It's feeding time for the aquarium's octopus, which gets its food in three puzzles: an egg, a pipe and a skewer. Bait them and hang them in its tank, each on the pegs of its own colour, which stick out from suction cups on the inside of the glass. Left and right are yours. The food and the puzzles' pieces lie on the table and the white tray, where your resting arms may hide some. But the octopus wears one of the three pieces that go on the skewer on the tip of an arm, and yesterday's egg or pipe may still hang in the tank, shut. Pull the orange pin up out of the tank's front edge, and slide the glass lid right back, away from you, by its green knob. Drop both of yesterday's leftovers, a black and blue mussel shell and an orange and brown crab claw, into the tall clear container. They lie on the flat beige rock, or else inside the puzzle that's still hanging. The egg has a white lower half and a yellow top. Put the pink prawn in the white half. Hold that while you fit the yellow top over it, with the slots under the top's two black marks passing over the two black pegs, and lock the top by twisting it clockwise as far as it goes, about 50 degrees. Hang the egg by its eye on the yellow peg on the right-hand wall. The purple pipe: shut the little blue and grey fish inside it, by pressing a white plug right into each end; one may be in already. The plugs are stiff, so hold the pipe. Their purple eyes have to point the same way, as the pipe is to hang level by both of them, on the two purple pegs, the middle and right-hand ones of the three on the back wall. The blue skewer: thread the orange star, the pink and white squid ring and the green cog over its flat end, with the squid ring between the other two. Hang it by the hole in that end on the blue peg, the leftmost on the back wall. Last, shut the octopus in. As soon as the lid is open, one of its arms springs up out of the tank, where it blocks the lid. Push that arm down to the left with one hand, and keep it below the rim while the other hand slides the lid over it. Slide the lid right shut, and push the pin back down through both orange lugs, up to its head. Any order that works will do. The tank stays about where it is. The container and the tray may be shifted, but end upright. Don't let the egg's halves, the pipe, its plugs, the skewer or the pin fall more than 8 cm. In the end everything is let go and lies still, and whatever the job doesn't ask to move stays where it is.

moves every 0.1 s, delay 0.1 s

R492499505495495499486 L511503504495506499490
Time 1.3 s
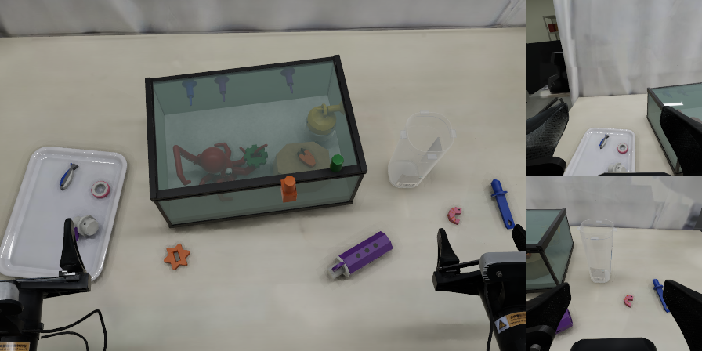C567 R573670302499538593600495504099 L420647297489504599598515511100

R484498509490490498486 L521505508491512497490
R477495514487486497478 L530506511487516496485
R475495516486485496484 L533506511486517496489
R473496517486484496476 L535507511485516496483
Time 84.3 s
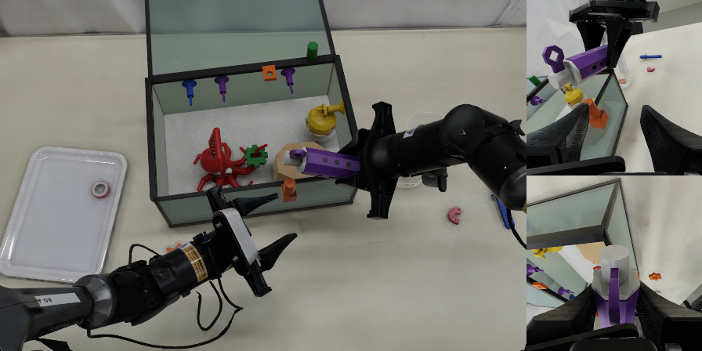C567 R525669326446582519489515402037 L502669308579529555543538418056

R500505500 L501498501
R500504500 L501498501
R500502500 L501498501
L501498500
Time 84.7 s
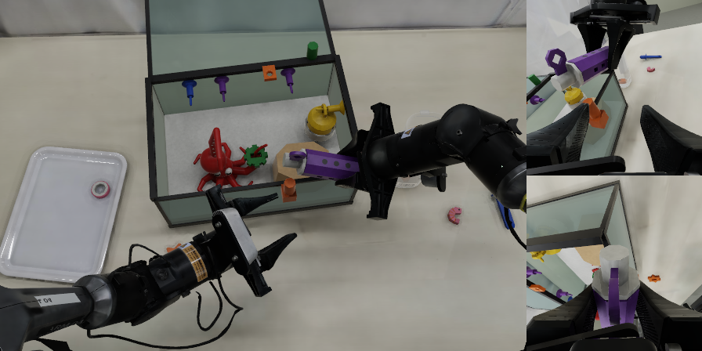C567 R525670326447583518490515402037 L502669308579529555544537418056

L501498500
L501498500
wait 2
R489493508501503500490 L500497502496497497500
R478487515502505500490 L499496504492493494500
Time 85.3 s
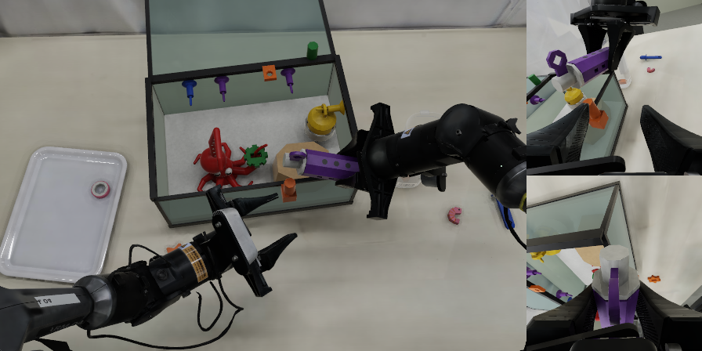C567 R525670326448583518490514402037 L502669307579528555544536418056

R474484518502507500490 L499497504491492493500
R474483516507500497490 L498497506489489491500
R474483512512493493490 L498496506487488489500
R477485508515487491490 L498494507485487487500
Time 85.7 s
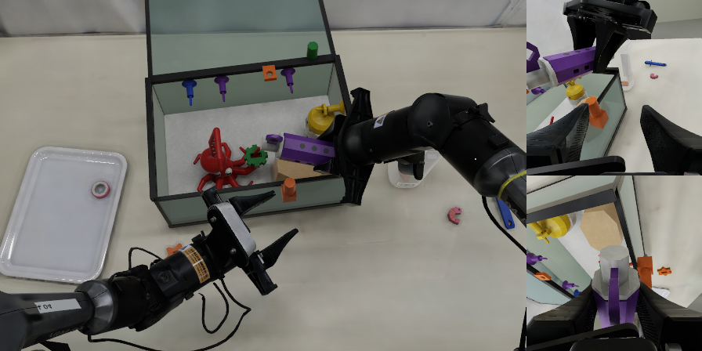C567 R516665330449583522488519402037 L502668308575528560555524420056

R482486505515485490490 L498493508485486486500
R486488503515484490490 L498493508486486486500
R488488502516483490490 L498493507486487486500
R493492501511488493490 L498493507486487485500
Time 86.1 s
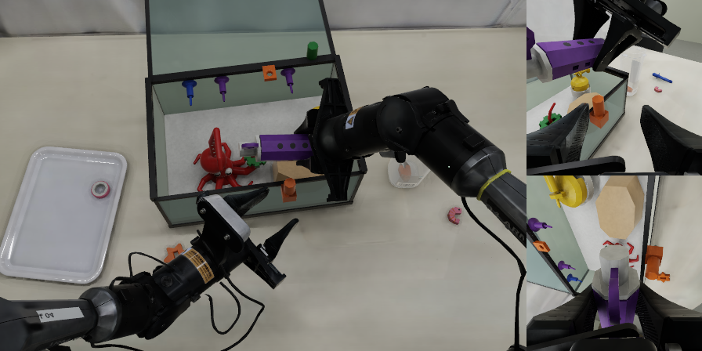C567 R509661331454584527507534406037 L501666310570526567569501428056

R497495502507494497490 L499492507486487485500
R500496503504498499490 L499493507486487485500
R500497503503499500490 L499493507487487484500
R500497503 L499494506487487484500
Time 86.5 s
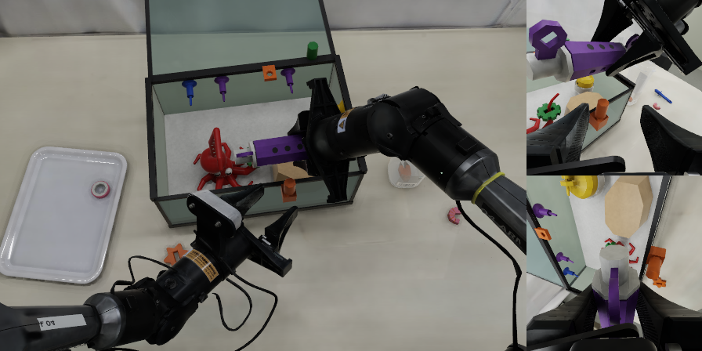C567 R508660331455585529515539409037 L500664312563525573577478441056

R500497503 L499493506487487484500
R500497502 L499493506488487484500
R500498501 L499493506488487484500
L499493506488488483500
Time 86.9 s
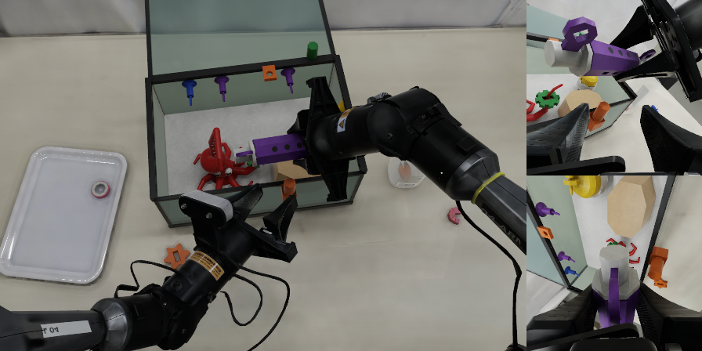C567 R508660331455584530516540410037 L500663314556526578579456457056

L499492506488488483500
L499492506489488483500
L500491506489487483500
L500492506490487483500
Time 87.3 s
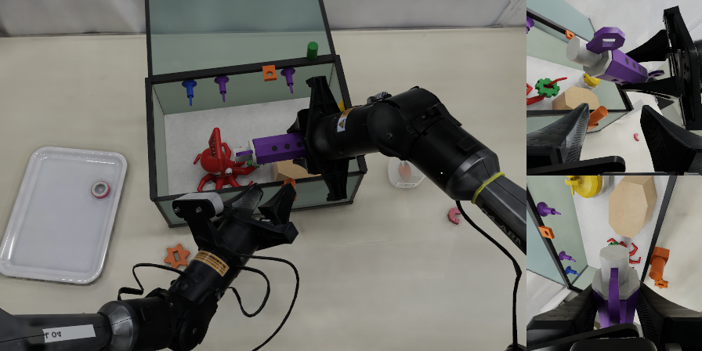C567 R508660331455584530516541410037 L499661315549526583573436477056

L500492506490487483500
L500493505490487483500
L501494505490488484500
L501495505490488484500
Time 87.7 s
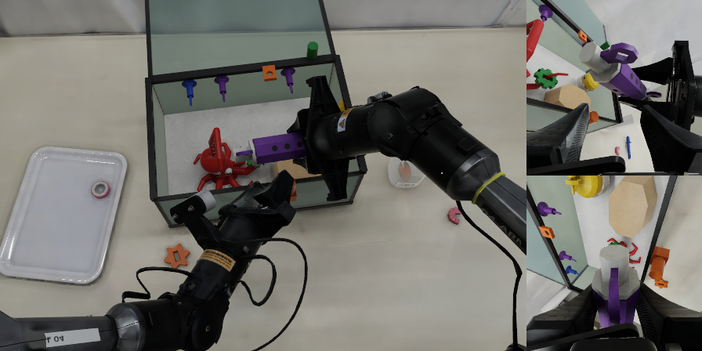C567 R508659331455584530516541410037 L499658317542527587560420496056

L502496505490488484500
L503496505490487484500
L503497506491487484500
L503498505491487484500
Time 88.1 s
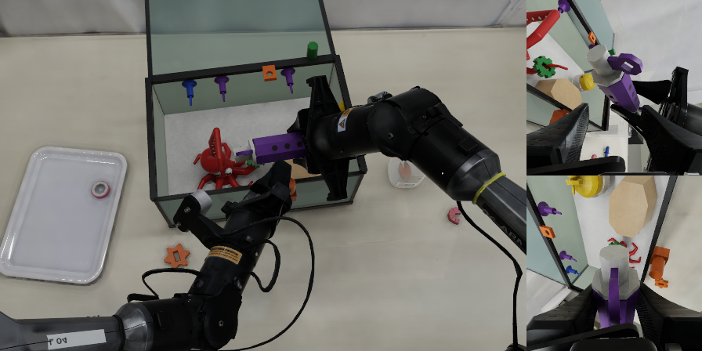C567 R508659331455584530516541410037 L499655318534528590541410513056

L503498505491487484500
L504498505491487485500
L505497505491487485500
L505498505491488485500
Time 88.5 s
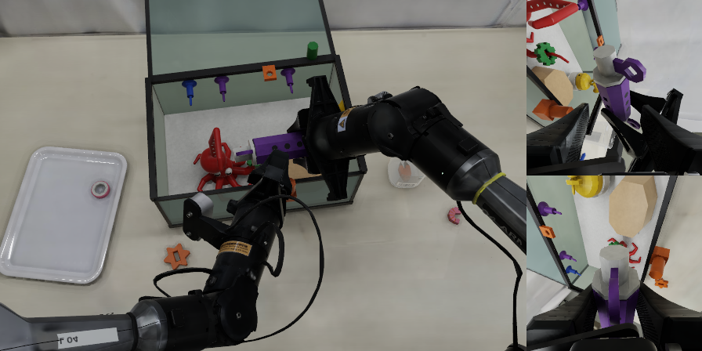C567 R508659331455584530516541410037 L500652320525532591516405529056

L505498505491488485500
L504500503495492490500
L503502502498496496500
L502504501
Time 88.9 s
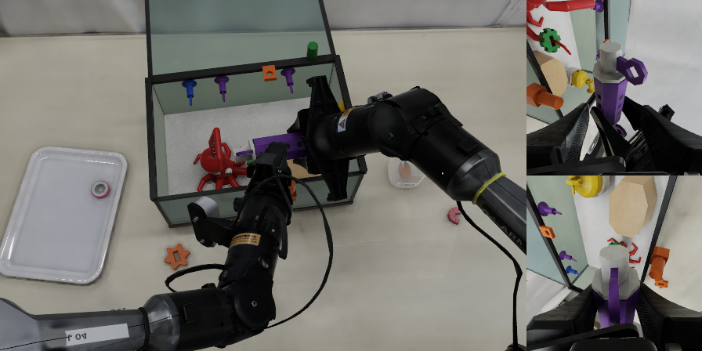C567 R508659331455584530516541410037 L500651321520535592498407536056

L503503501
L503503501
L503503501
L503502501
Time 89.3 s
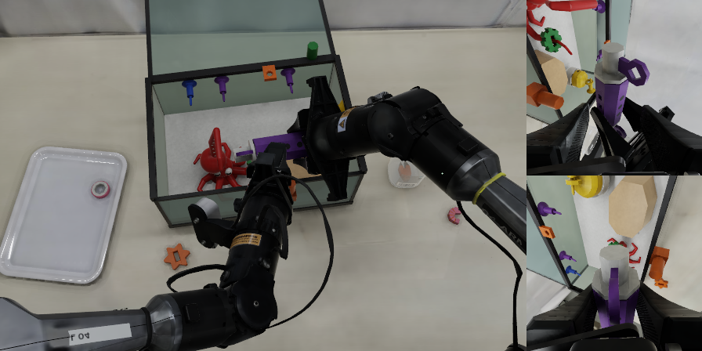C567 R508659331455584530516541410037 L500652321520535592497407536056

L502501500
hold
hold
hold
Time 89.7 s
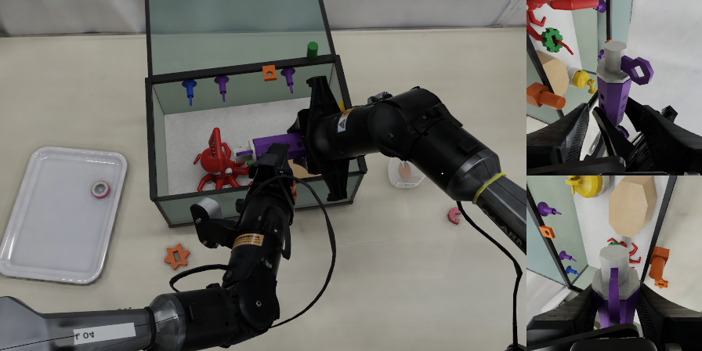C567 R508659331455584530516541410037 L501652321519535592498407536056

L502503508
L502506514501500501500
L503507516
L503506515501501500500
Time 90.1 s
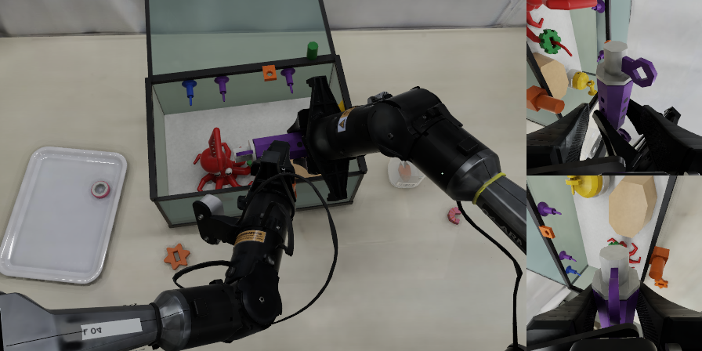C567 R508659331455584530516541410037 L501653323519534592500406535056

L504505512
L504504510
L504504509
L503503509
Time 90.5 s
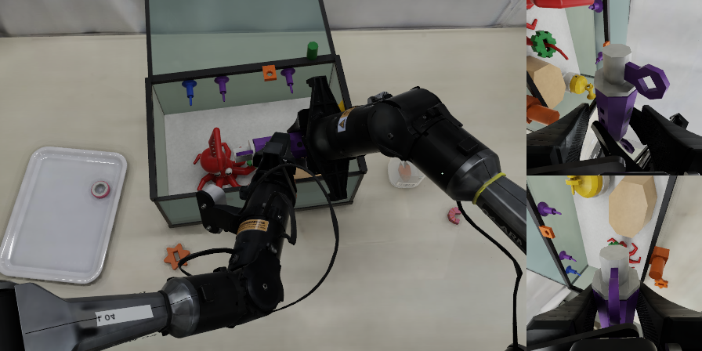C567 R508659331455584530516541410037 L502655327519534592501406534056

L503503509
L503503509
L503503506
L502502503
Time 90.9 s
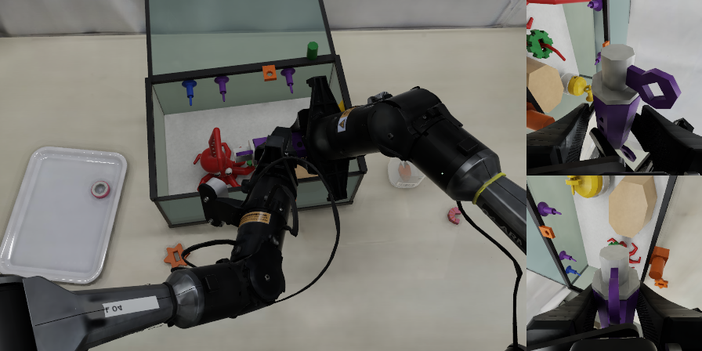C567 R508659331455584530516541410037 L502656330519534592501406534056

L502501501
hold
L501500501499501499460
L501501501499501499460
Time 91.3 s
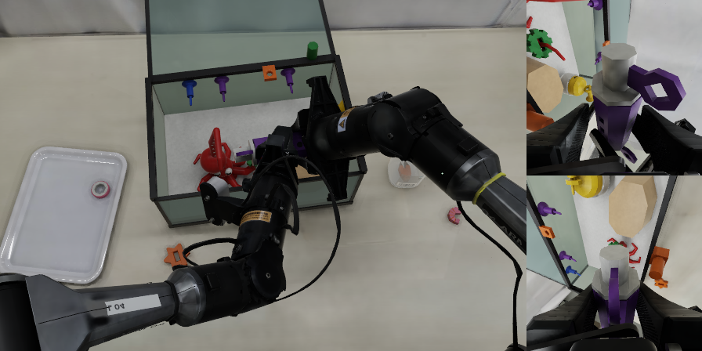C567 R508659331455584530516541410037 L502656330519534592501406534049

L501500501499500499460
L500500501499500499464
L500500501500500500464
L500500500500500500464
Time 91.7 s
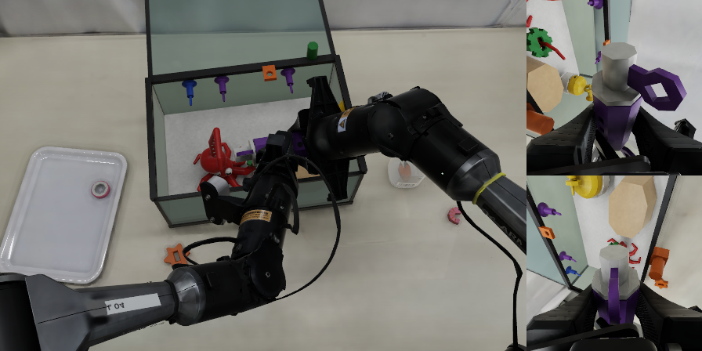C567 R508659331455584530516541410037 L503656330519534592501406534037

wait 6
R500500500500500500518
R500500500500500500518
R500500500500500500515
hold
L499498501
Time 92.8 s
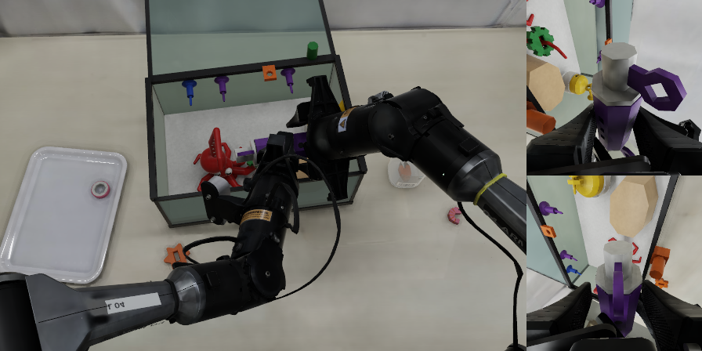C567 R508659331455584531516541410053 L503657330520535592501406535037

L499498501
L499498501
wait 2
R506491496
R511481492
R516473488
R518469487
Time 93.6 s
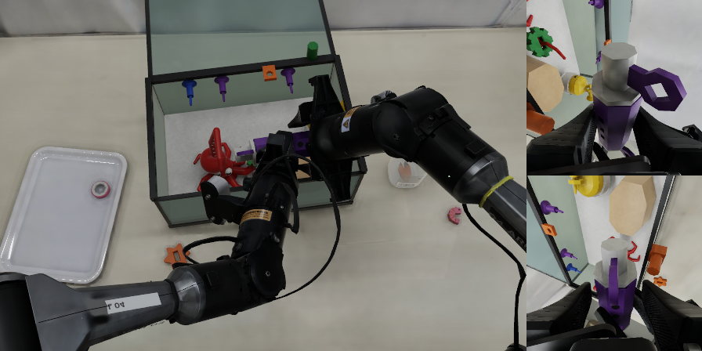C567 R509656330454584530516541410054 L503656330520534592501406535037

R514479491 L500508510495505496490
R509490495 L501515520490510493490
R506497498 L501521526485513490490
R505499500 L501522525483514489490
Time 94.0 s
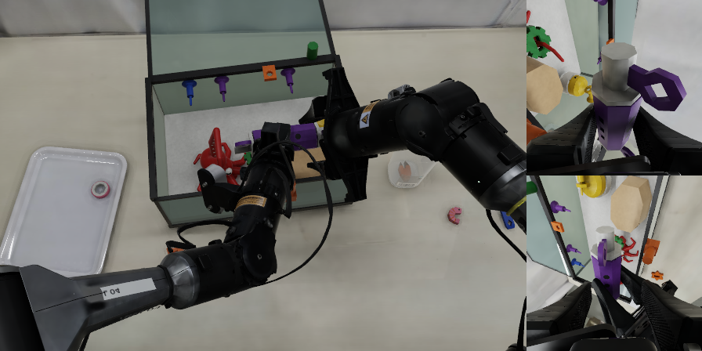C567 R512650327454583530516542410054 L502659336525538589498408540037

R503499500 L500521522481513490490
R502499500 L500520521480512492490
L500520522478511494490
L499521522477510496490
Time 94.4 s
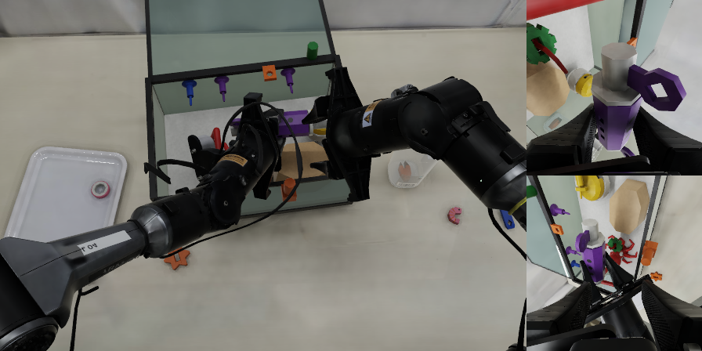C567 R513649327454584530516541410054 L501666347542552574493420560037

L496522521476509500490
L494523520476508502490
L492525519476504505490
L491527517476501506490
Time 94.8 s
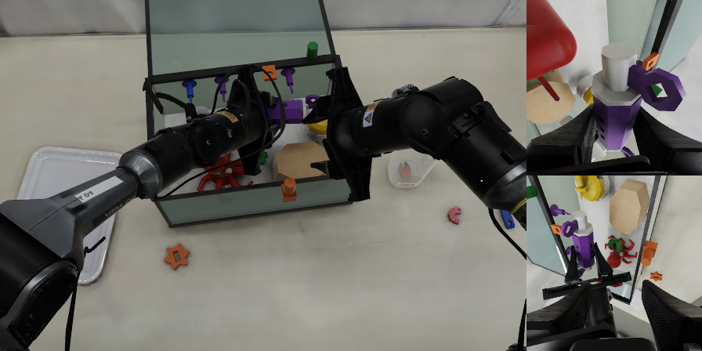C567 R513649327455584530516541410054 L499672355547566558498435576037

L491529513478497506490
L492527508481495505490
L493523505484494503490
L495515502489495502490
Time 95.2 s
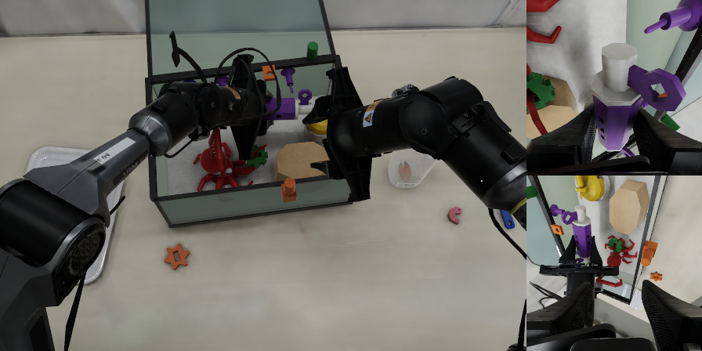C567 R513649327455584530516541410054 L496681360542580543499453588037

L496511500491496501490
L497510500492495501490
L497510500492495500490
L497509499493495500490
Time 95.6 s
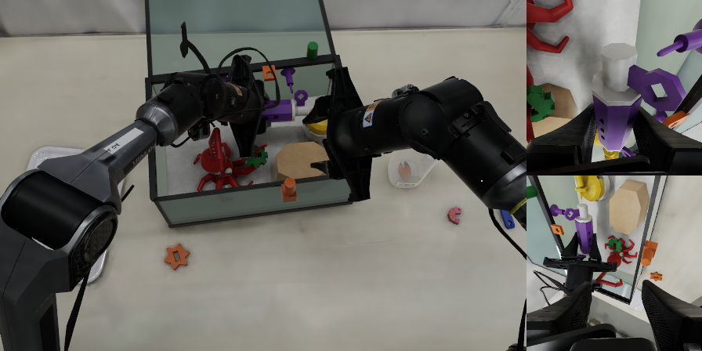C567 R513649327455584530516541410054 L495686362539584538495461592037

L497509499493496500490
L497508499493496501490
L497508499493496501490
L497506498495496500490
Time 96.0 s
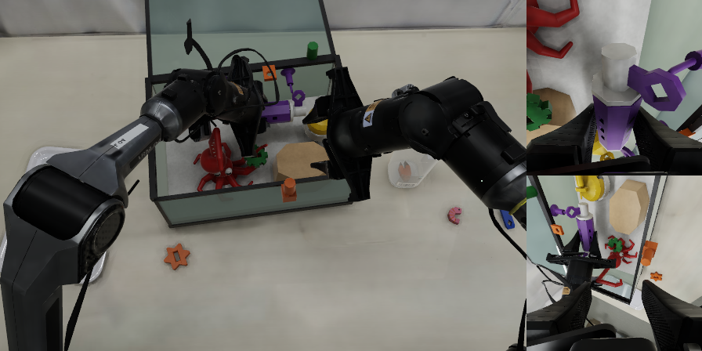C567 R513649327455584530516541410054 L494689363537586535492466594037

L498503496496498500490
L500501496497499500490
L500501496
L500500496
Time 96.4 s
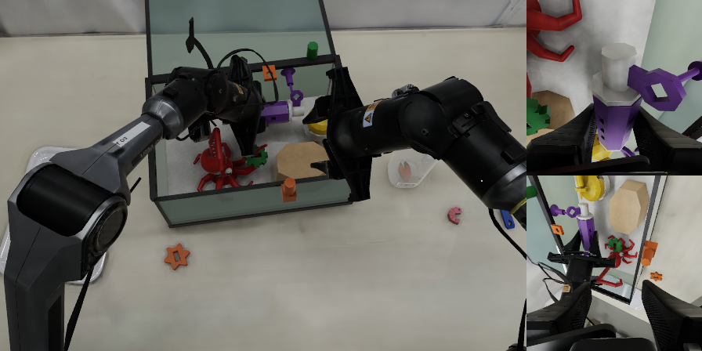C567 R513649327455584530516541410054 L494690363536587534490467594037

L500500496
L500500496
L500500497
hold
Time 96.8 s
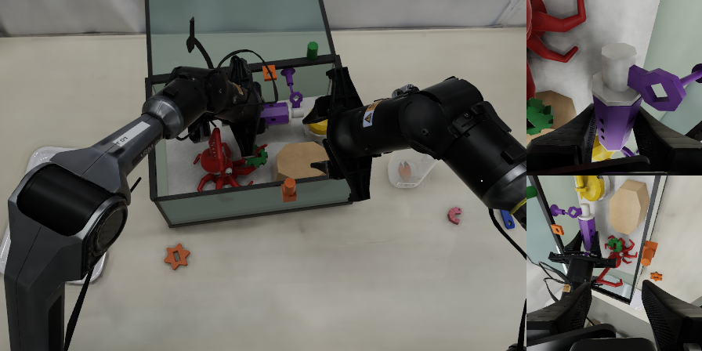C567 R513649327455584530516541410054 L494690363535588533490469595037

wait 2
L499498500
L498498501500500499490
L497498502
L496497503501499498490
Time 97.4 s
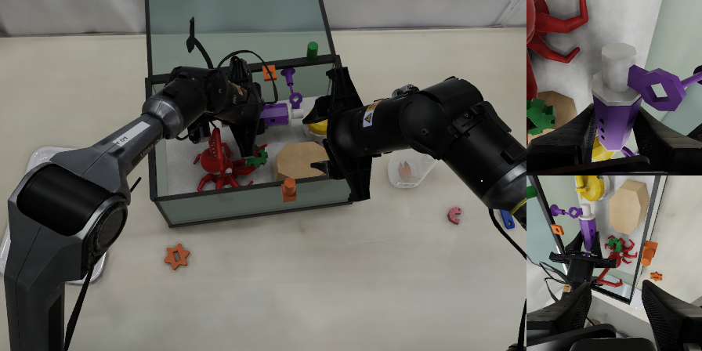C567 R513649327455584530516541410054 L493690362535588532490470595037

L497497502
L498497501
L499497501
L500496502
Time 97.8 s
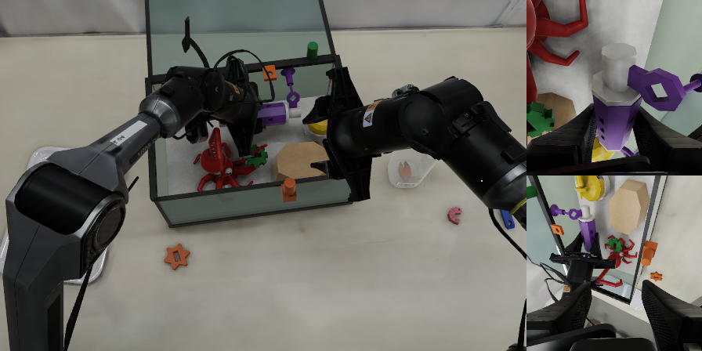C567 R513649327455584530516541410054 L492691363536588532489470595037

L500496502
L500496502
L500497501
hold
hold
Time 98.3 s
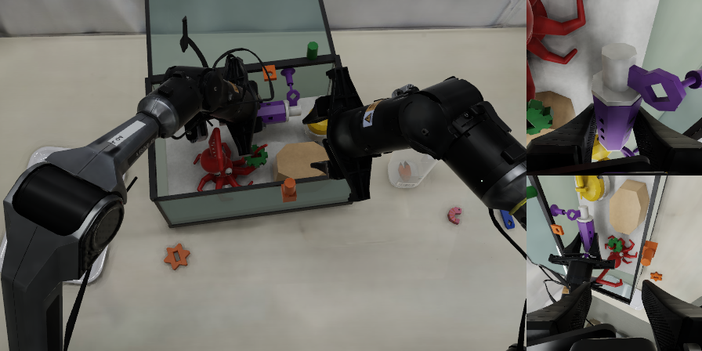C567 R513649327455584530516541410054 L492690363536587533488469594037

hold
hold
R498494504498504505492 L501497493
R496489508495507511492 L502493486
R495486510493509514488 L505479487499500496490
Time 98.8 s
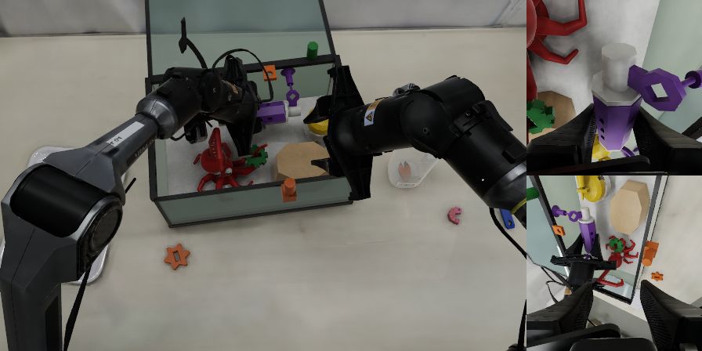C567 R513648328454583531513541410048 L492689362536587533488469594037

R493488508492509515491 L508467491499501492490
R492493506492507513495 L509463494498501491490
R492495506491507512491 L505460493499504491490
R492495508491507513491 L499457494501506491490
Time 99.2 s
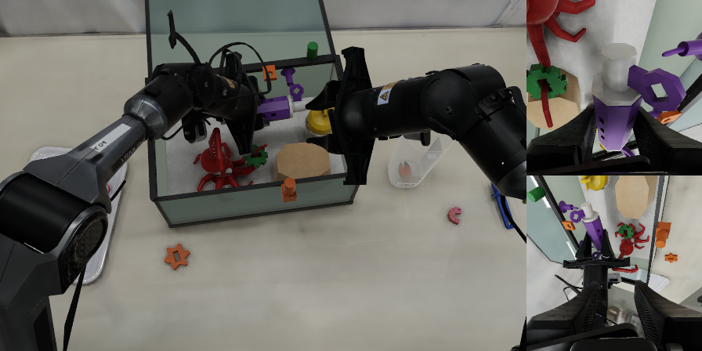C567 R512643331444577532498537407036 L494680359543584533486471595037

R493495507491506512500 L497459494502507491490
R493494508491506513500 L495458493504510491490
R492493508491506514500 L493459491505512491490
R492495507491506513500 L493465491504511492490
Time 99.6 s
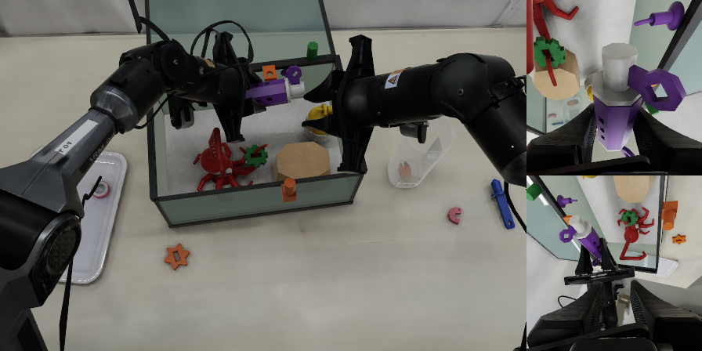C567 R511639334437571531487529405029 L493665358554578533490468594037

R492494508490506514500 L492466489506511492490
R492492509490506515500 L492465488507513491490
R493494508491505512500 L494472489506511493490
R492492508490505514500 L494470489507511493490
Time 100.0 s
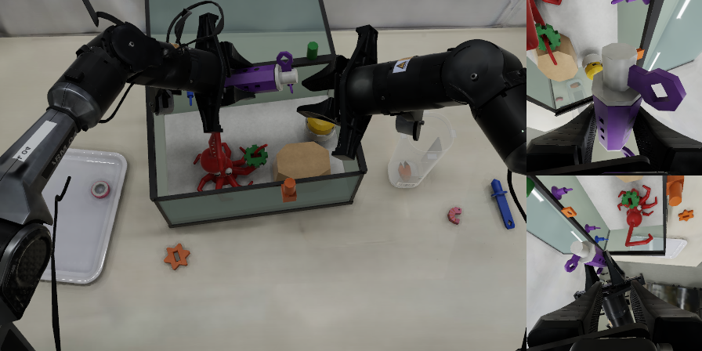C567 R509636337430564530477519405029 L489653356565569532497460591037

R492492508490505515500 L493470489508511493490
R493494507491504513500 L495476490507510494490
R493495507491503512500 L496478491507509494490
R494495506492502511500 L497481491506508495490
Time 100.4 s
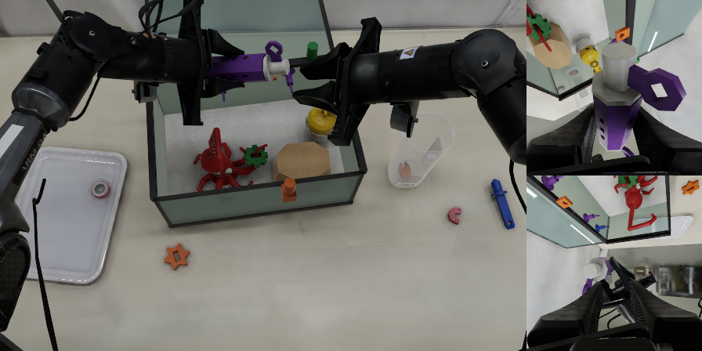C567 R508632340423557530469509405029 L486643355572561533503450587037

R494496506492502510500 L497483491506507495490
R494497505493502509500 L498484492505506495490
R495498504494501507500 L499487493504506496490
R495497504493501508500 L501492494501504497490
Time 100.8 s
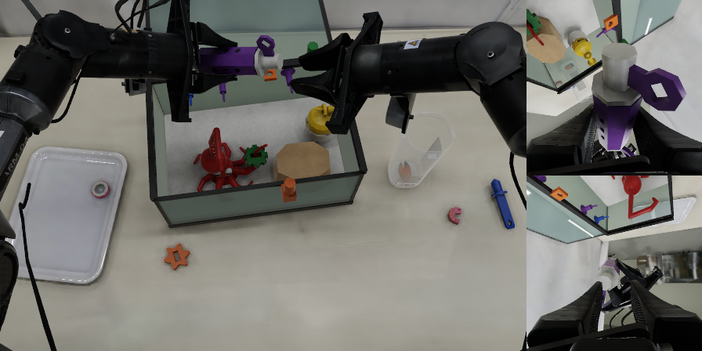C567 R507630342419551530466501406029 L484638354576555534505443582037

R495497505493501509500 L502497494500503498490
R494496506492502510500 L503499495
R494496506493502510500 L503500496
R495496505493501509500 L503499496
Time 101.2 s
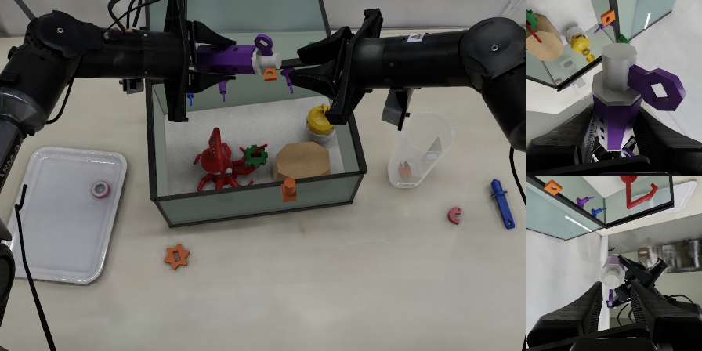C567 R506628343416546530464494407029 L484636353578553534505442581037

R496499503494501506500 L503499496
R496501502495500504500 L502500497
R496503501496500503500 L502500498
R497503501497499502500
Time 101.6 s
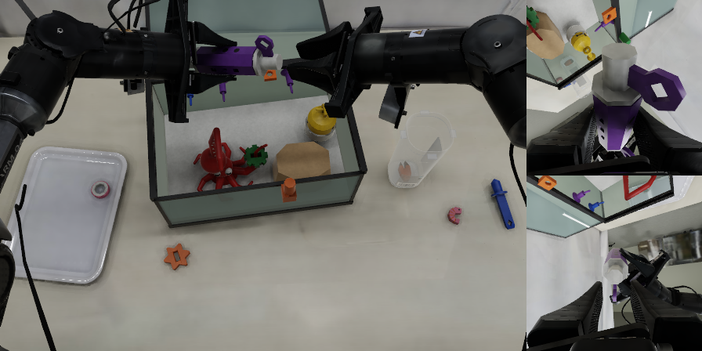C567 R506626344415543530463490408029 L484636352578553532505442581037

R497504501497499502500
R497504501497499502500
R497503501
R498501500
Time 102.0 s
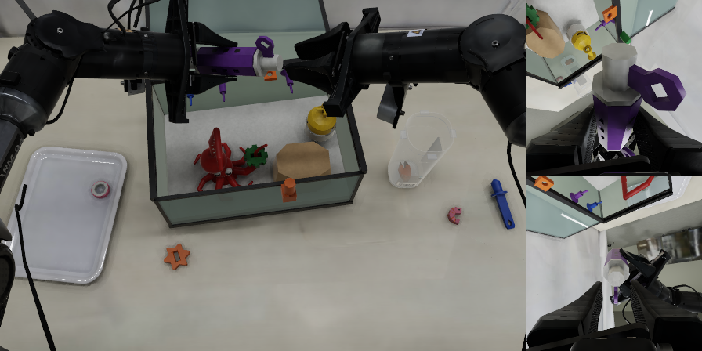C567 R505627344414543528463487408029 L485636352579553532506442581037

hold
hold
hold
R495502501501500502500
R490505503502501504500
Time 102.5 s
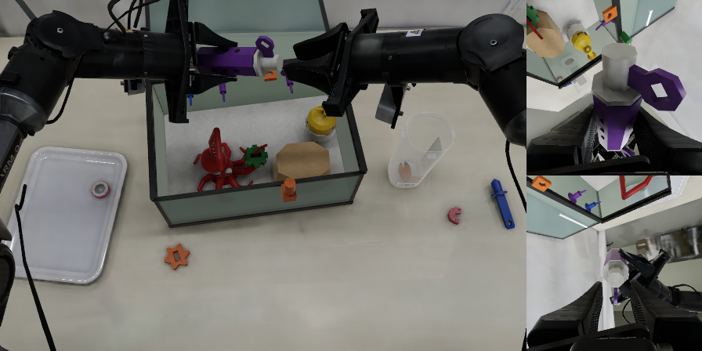C567 R505627344414542528464486408029 L485636352579553532506442581037

R486507505502501504500
R484510506
R483510507
R483510507
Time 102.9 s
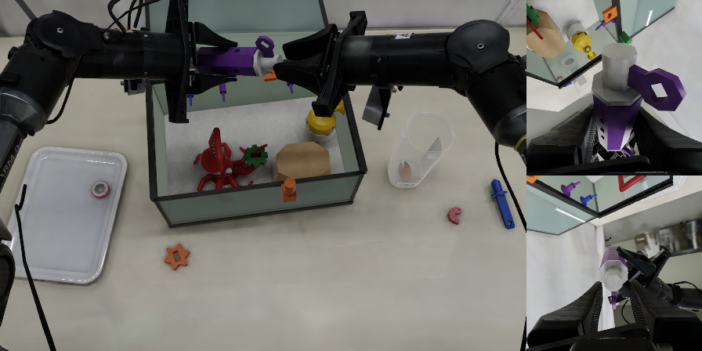C567 R501628345412538528465485408029 L485636352579553532506442581037

R484509508
R485505508
R487503507
R491501505
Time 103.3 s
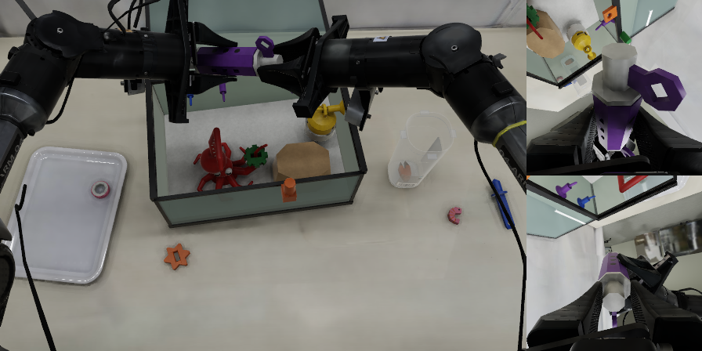C567 R496632347412539527465485408029 L485636352579553532506442581037

R492501504
R491502504
R490503505
R488503504 L502500498
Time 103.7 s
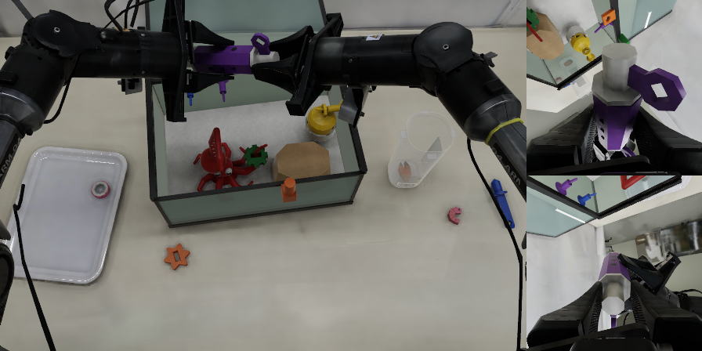C567 R494632348412538528464485408029 L483636353578553533505442581037

R488503503 L503500497
R490503501 L504499496
R491503500 L505499495
R492503499 L506499494499503500490
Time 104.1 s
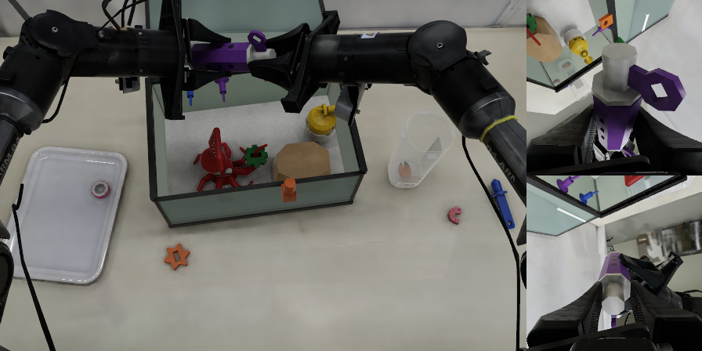C567 R493632349412538529464486408029 L482636354577553535503442581037

R492503499 L505499494499503500490
R492503499 L505499494
R492503499 L505499495
R492503499 L505499495
R492502499 L505499494
R492502498 L505499494
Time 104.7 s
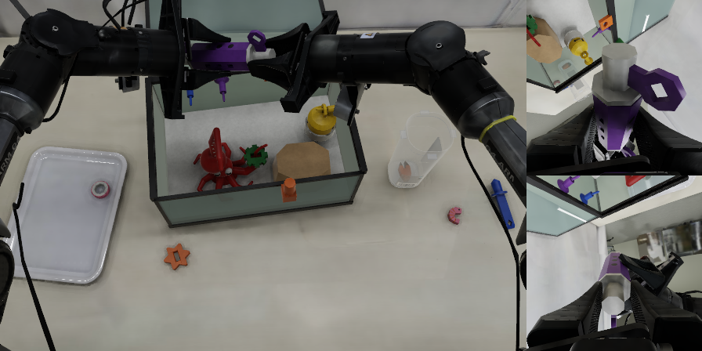C567 R493632349412538529463486408029 L482636354577553535504442581037

R493502498 L505499494
R505498493 L509513497494499503490
R517494488 L513527501488495506490
R527491484500499499505 L516538504485492508490
R532486482501499500505 L513544509484489509490
R525488485 L501533515490488508490
